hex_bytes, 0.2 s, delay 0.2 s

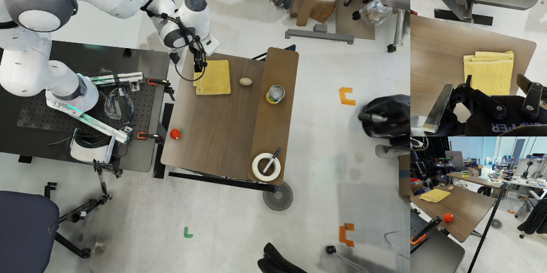R -30 955 556, -1 100 0, -3 0 100, 88. Camera 1119, 0 98 22, 100 0 0

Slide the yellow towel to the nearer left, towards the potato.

801802805800800800011
